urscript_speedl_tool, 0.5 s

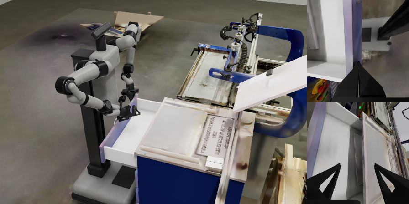R -124 1119 1488, 62 62 47, 78 -57 -27, 90. L -157 1231 1806, 8 93 -36, -93 20 32, 0. Camera 1166, 0 56 83, 100 0 0

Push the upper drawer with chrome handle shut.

speedl(in_tool([0.000, 0.000, 0.000, 0.00, 0.00, 0.00]), a=5) # right
rq_move(1) # right
speedl(in_tool([-0.003, -0.059, 0.012, 0.08, -0.01, 0.02]), a=5) # left
rq_move(255) # left
